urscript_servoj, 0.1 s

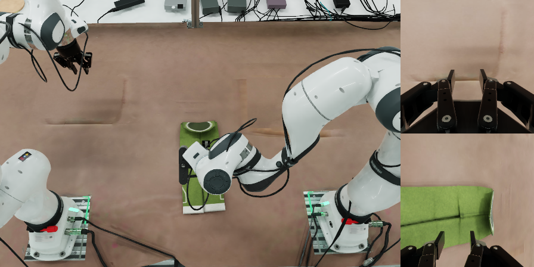R joints 23 21 59 -133 -72 126 44, 182 -14 122, 55 9 -83, 84 -2 55, 42. L joints 57 0 -64 -129 -1 127 -6, 514 453 211, -1 0 -100, -3 -100 0, 42. Camera -233 20 1125, 45 -2 -89, -3 -100 1
servoj([0.4095, 0.3669, 1.0276, -2.3134, -1.2625, 2.1992, 0.7613]) # right
rq_move(133) # right
servoj([0.9988, -0.0039, -1.1202, -2.2456, -0.0090, 2.2239, -0.1103]) # left
rq_move(134) # left

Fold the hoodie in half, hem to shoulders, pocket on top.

servoj([0.3035, 0.2794, 1.1433, -2.3703, -1.1102, 2.3396, 0.6976]) # right
rq_move(131) # right
rq_move(133) # left
